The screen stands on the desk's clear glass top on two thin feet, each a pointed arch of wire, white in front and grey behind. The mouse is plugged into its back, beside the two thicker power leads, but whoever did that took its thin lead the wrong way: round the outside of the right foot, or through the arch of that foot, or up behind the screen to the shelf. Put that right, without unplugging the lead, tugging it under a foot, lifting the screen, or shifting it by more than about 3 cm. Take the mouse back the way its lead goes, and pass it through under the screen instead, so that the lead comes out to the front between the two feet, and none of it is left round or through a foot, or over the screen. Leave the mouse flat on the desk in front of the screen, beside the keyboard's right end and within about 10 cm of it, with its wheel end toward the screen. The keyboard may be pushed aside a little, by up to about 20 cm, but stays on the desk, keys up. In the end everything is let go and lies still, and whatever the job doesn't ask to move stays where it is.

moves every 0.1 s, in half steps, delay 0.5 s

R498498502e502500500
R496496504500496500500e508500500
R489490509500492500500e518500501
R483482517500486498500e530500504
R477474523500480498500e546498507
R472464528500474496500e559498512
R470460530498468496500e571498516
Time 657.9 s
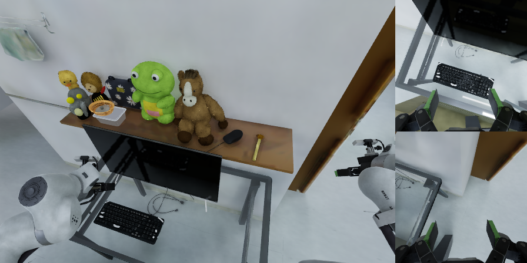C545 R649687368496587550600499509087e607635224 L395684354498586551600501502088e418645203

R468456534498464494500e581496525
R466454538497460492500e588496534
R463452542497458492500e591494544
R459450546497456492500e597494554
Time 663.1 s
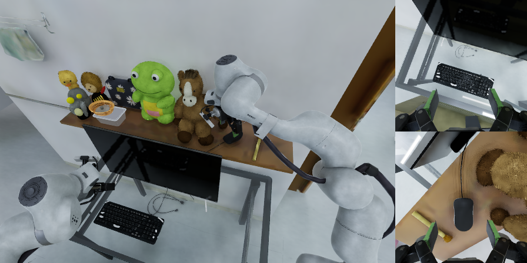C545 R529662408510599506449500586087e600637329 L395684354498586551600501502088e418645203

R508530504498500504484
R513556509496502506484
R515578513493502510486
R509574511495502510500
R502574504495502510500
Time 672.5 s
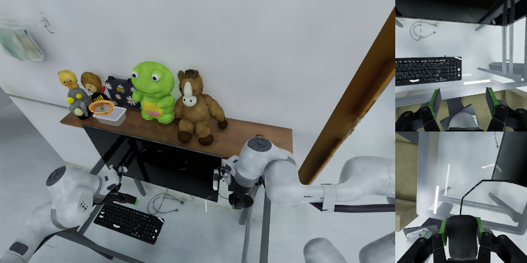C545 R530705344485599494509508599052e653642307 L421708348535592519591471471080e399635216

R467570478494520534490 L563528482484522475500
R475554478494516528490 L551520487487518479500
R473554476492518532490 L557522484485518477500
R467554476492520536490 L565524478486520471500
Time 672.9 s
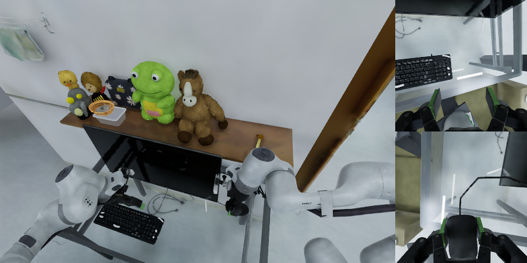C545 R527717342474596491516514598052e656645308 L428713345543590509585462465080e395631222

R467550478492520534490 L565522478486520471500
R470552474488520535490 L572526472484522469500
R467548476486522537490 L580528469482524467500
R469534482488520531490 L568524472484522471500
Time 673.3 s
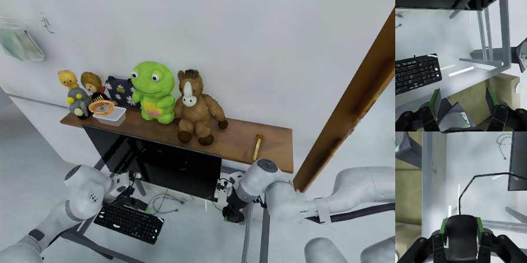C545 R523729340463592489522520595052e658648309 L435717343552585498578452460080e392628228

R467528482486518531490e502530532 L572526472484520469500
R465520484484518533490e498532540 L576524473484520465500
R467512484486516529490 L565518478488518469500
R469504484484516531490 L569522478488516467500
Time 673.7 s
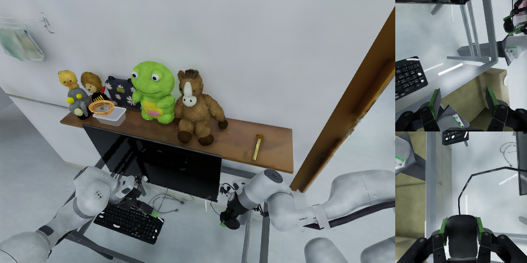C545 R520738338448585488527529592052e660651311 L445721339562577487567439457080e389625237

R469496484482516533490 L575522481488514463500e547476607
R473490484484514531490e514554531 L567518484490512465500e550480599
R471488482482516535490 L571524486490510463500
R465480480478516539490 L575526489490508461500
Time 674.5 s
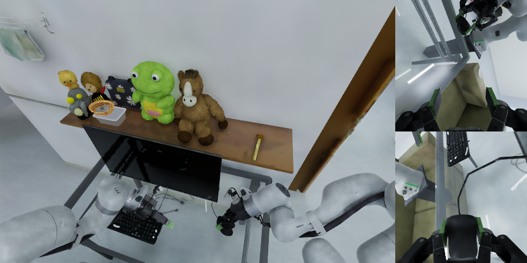C545 R515748338427567488532550581052e659658319 L465728329579552468537418457080e391620258

R461470488477514543490e514614539 L562548504500494468500
R459472489475516545490 L562558508504490468500
R462472492482512539490 L549550511504490474500
R462474492483512541490 L545560511507488478500
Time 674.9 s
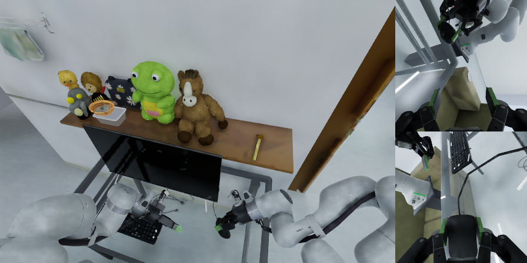C545 R513750337417555489531561573052e660666324 L476731325587533463518410461080e402618273

R462472494485512541490 L541558515509486481500
R464472496485514541490 L541554515509484483500
R468470494490510535490 L529540510507490486500
R470468494492508532490 L523534509507490488500
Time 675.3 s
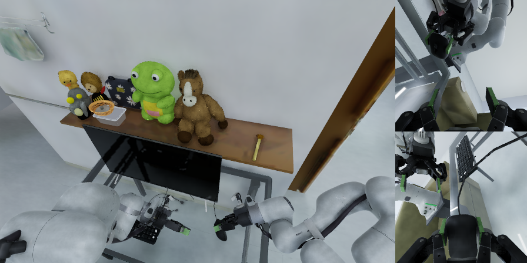C545 R511750336410543491528572564052e662676328 L485735324592518466504408462080e415620286

R474466496492508530490e504600494 L519526513507490488500
R478466499494508528490 L519522515505488488500
R480468499492510526490 L517520513505490490500
R482468499493508524490 L515518513505490490500
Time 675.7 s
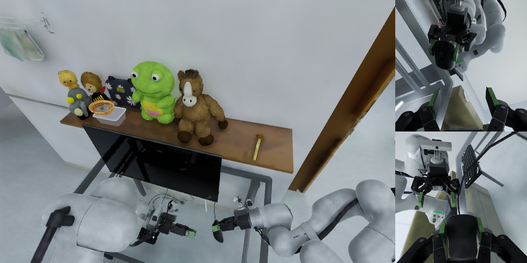C545 R509751336405529494521581555052e663690330 L491745325596509473497409459080e430627298

R480468497493508524490e501574490 L513516513505490490500
R482468495493506522490 L513516511505490490500
R482466497493508524490 L513516511505490490500
R486464497495506522490 L509512511504492492500
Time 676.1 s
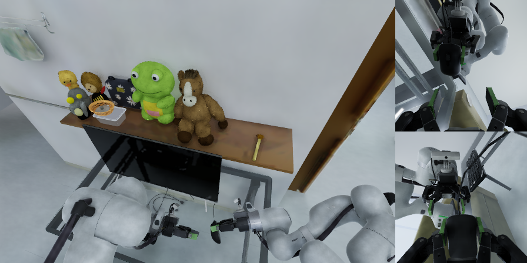C545 R507751335402521496516584551052e664701330 L494749325597506477495410457080e437631303

R488464499497506518490 L507508508502494494500
R492464501497506516490e499534492 L503502510502496494500
R494464500497504514490 L503498510502496494500
R494466498499504512490 L503496510502496494500
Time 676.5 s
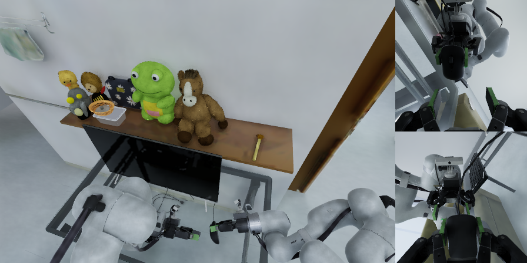C545 R506752335401517498513586548052e664707330 L496751326598504480494411455080e440634306

R494472498497504510490e498518496 L503498508502496496500
R496480498498502508490 L504500506
R496488494
R500492496e500504498
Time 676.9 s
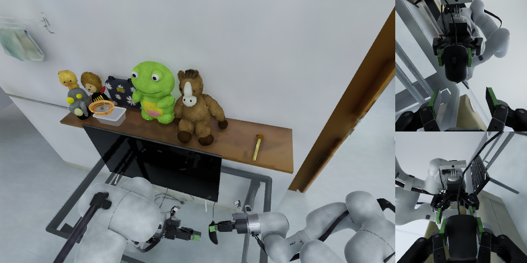C545 R505751335401513499511587547052e664712329 L496753326598503481494411454080e442636308

R502498494e500496502
R502504496
R502506502
R502506502
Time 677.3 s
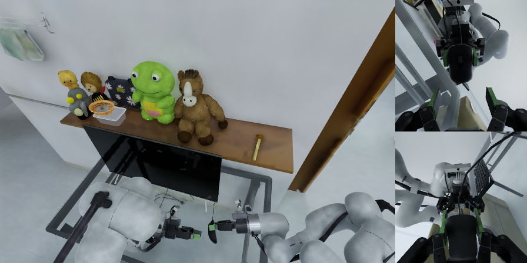C545 R504748336400509500508588546052e664714328 L497753327598501483493412454080e442637309

R502506502
R502506502
R502504500
R502504498
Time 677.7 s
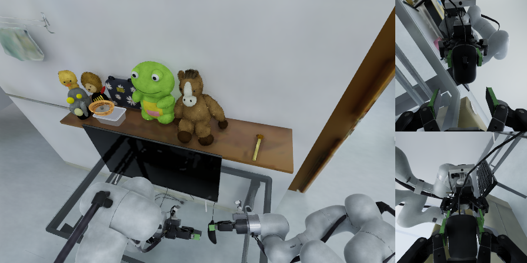C545 R504746335400507500506589546052e664716327 L497753327599501483493412453080e442637309

R500504498
R500502496
hold
R498500496
R498498498
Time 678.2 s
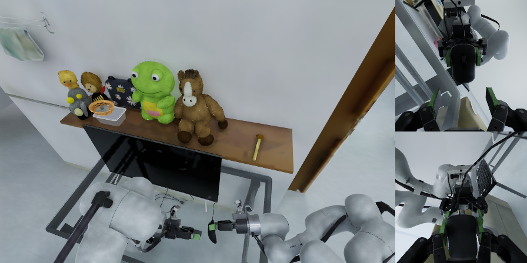C545 R504747335400507501506589546052e664715328 L497753327599501483493412453080e442637309

R498496500
R500496502
R500496502
hold
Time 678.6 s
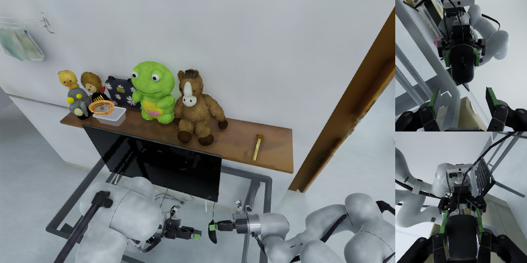C545 R504748335400508500507588546052e664714328 L497753327599501483493412453080e442637309

hold
Re498496504 L518498497
Re498496504 L536498494
L534498494
L539500490
L539502492500500502500
L538502494
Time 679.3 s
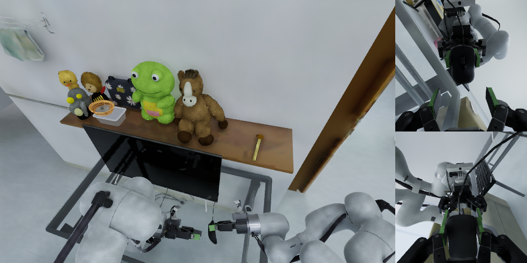C545 R504747335400509500507588546052e664714329 L497753327599501483493412453080e442637309

L528502494
L526502494
L522500497
L524500498
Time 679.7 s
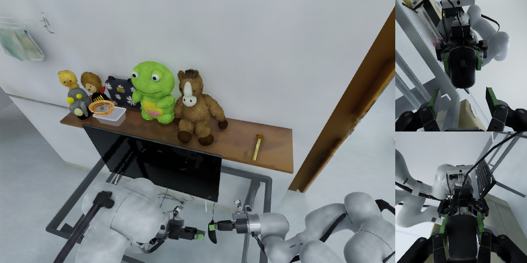C545 R504747335400508500507589546052e664713329 L502752326599499484492412453080e443637308

L524500496
L526500496
L526500496
L520498497
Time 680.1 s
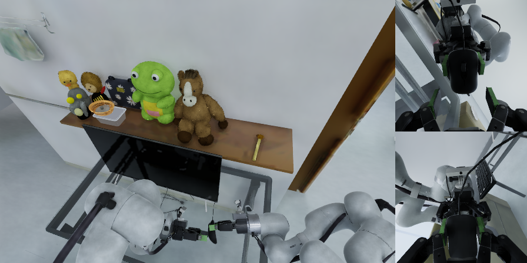C545 R504747335400508500507588546052e663713329 L506753326599499484491412453080e445638307

L514498497
L508498499
L506498498
L506498500
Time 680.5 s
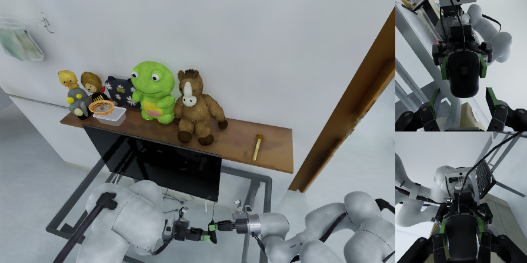C545 R504747335400508500507588546052e663713329 L508753325599499485491413452080e445638307

L506496498
L504494498
L502492500
L500494500
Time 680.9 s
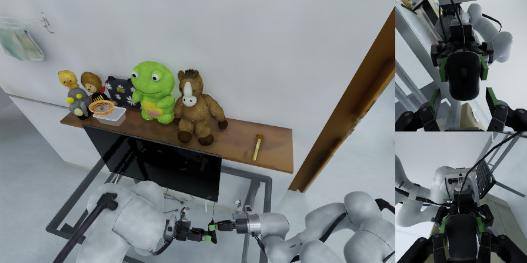C545 R504747335400508500507588546052e663713329 L510753325599499484491413452080e446638306

L498496500
L496498500
L496500498
L496500498
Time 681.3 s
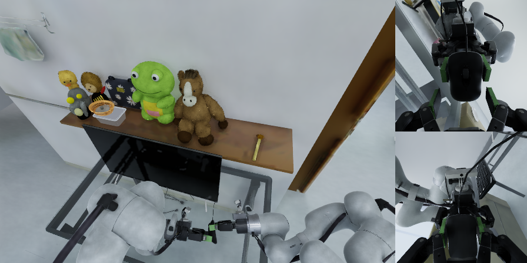C545 R504747335400508500507588546052e663713329 L511753325599500484493412453080e446637306

L496500498
L496500498
L496500498
hold
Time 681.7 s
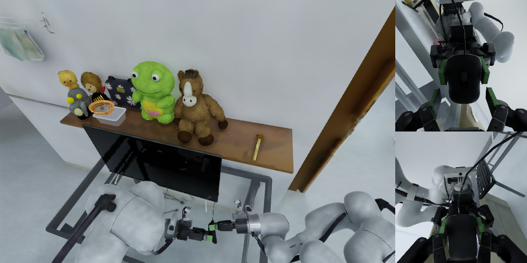C545 R504747335400508500507588546052e663713329 L511753325599501483493412453080e446637305

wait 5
L502498498500500498460
L504496498500500498460
L502498498500500500460
L502498498500500500460
L502498498500500500460
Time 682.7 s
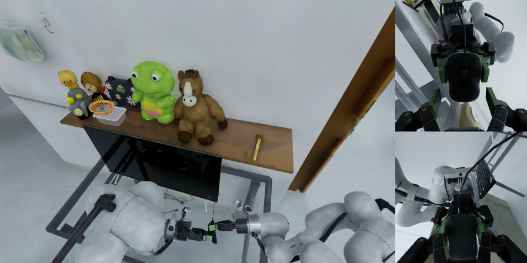C545 R504747335400508500507588546052e663713329 L511753325599501484493412454080e446637305

L502498498500500500460
L504498498500500500460
hold
hold
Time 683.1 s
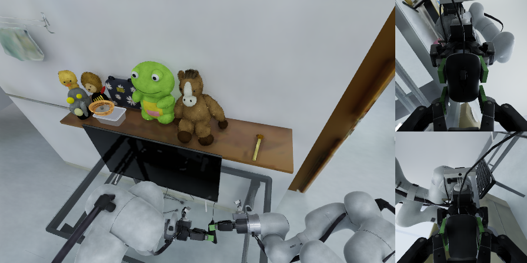C545 R504747335400508500507588546052e663713329 L511753325599500484493412454053e446636305

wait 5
R500500500500500500536
R500500500500500500536
R500500500500500500536
R500500500500500500527
R500500500500500500514 L496504504
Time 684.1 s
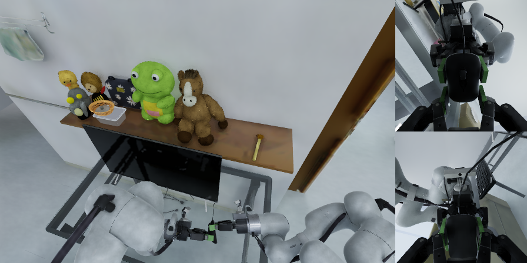C545 R504747335400508500507588546052e663713329 L511752325599501484493412454053e445636305

L492504507
L492504507
L492504507
L494502506
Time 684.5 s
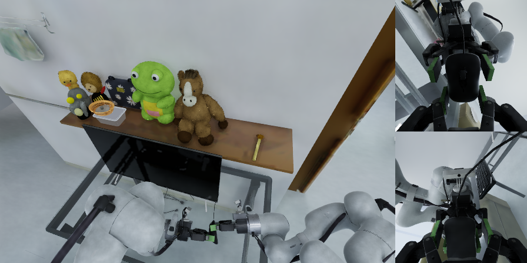C545 R504747335400508500507588546079e663713329 L512752324599500483492412453053e446636304

L494502504
L496502500
hold
L500502496
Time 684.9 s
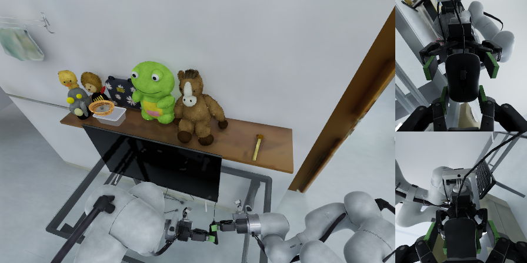C545 R504747335400508500507588546087e663713329 L512752324599501484493412453053e446636304

R523496517507502488500 L500502496
R546492537511506479500 L500502496
R557490546514506473500 L500502496
R580500541524502463500 L500502496
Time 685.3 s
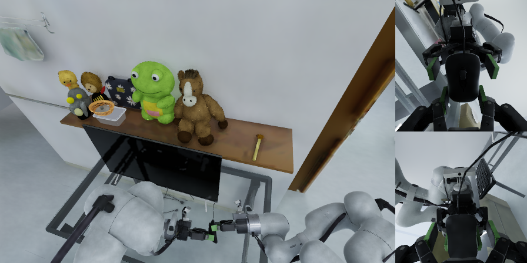C545 R504747335400508500507588546087e663712329 L511752325599501485493412453053e445636305

R592514532531496458500
R597534518537488456500e604474342 L502512498501504514490
R596542510538484462500e606518318 L506520500502506530490
R592538506542484471500 L510524503505508542490
R578524501541482483500 L516512503507510549490
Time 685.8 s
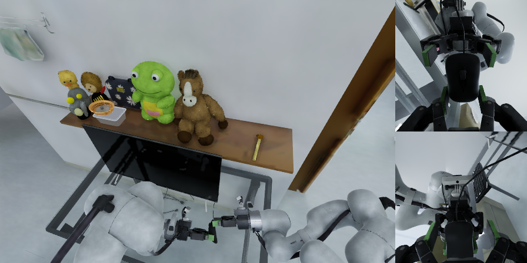C545 R507746341401512503512586550087e665707328 L511752325599501485493412454053e445636304

R562522496541478485500e537510392 L520502505509510549490
R554528497539476482500 L518498507509508549490
R556532499539474478500 L514500507509508549490
R560536500540474476500 L511506509507508551490
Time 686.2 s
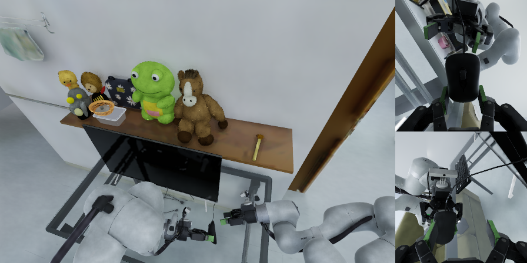C545 R520752346406534502526570566087e675698314 L510757325598509484501411454053e445635303

R570534500539472480500 L513508509507508551490
R580534501537470484500 L517510511507508549490
R586528501535466492500 L521512511507508549490
R584516501530462500500 L521514511509508549490
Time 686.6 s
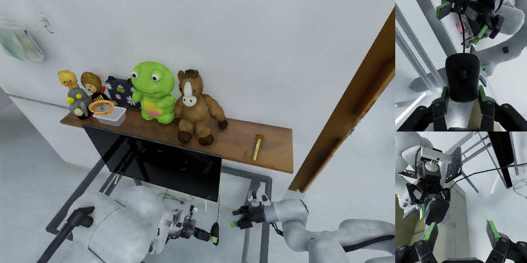C545 R530757347409542502525551582087e683701295 L512761325592535481522415451053e440628293

R576502503528460508500e503520420 L521516513509508551490
R568492506523458513500e499522446 L521514513509508549490
R564490508521456517500 L523514513509506549490
R564492510521454517500 L523516515509506549490
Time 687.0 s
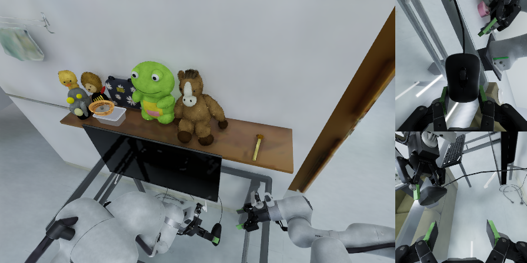C545 R539763348413549498515530594087e685701285 L512765326578558478542425448053e437624286

R563490512521454517500e501504514 L523522515509506549490
R563488512519456519500e500492528 L525528518511506549490
R545490511513470513500 L525534522511506551490
R528496508506482506500 L525538524511506551490
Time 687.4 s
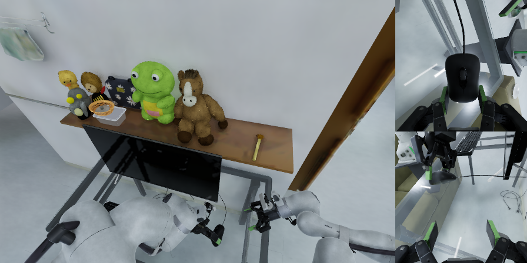C545 R551764347413548488494515599087e685702273 L513768326559578477557440445053e439624283

R510498503500490502500e502452536 L526538528511506551490
R502498500498494500500e502446536 L526538526509506551490
R506502500498496496500 L524536526509506553490
R510508503499498492500 L524536526509508553490e590556498
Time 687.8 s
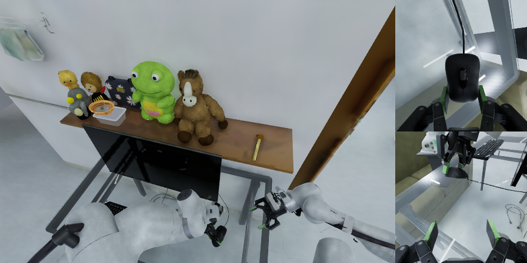C545 R560764348414543473471502596087e685704272 L514770326536590477568457441053e442625281

R512508503499498492500 L524540526509506543490e584556501
R510506501e499440524 L524542526508506533490
R506506500e499448520 L521540521507504522490
R504506500 L517530517505504516490
